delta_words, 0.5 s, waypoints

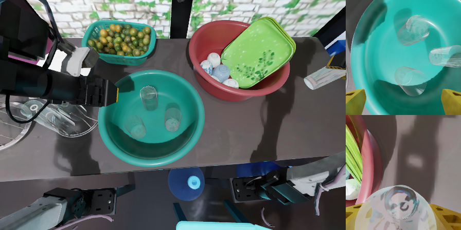R 569 351 329, -11 88 47, 89 30 -36, 54. L -178 336 203, 36 86 36, 93 -30 -22, 74. Camera 570, 4 92 40, 100 -4 0

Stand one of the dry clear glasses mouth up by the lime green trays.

R right 48 down 26 away 74 tipaway 1 cw 7 tipright 11 close 14 L left 60 down 10 tipnear 6 ccw 2 tipleft 17 close 1
